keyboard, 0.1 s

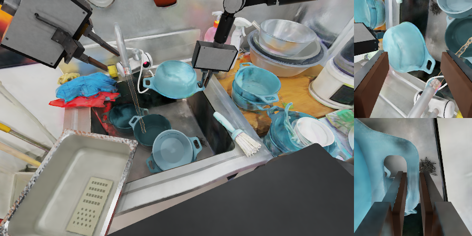R 114 466 536, -17 98 -8, 98 18 9, 10. L -162 233 356, 58 77 27, -70 64 -30, 41. Base. Head -22 53. Camera 772, 1 79 61, 100 -1 0

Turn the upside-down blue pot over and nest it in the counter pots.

R> d2 r4 s4 k2 q4 j6 x10 L> d21 r5 w13 i1 q2 l2 x1
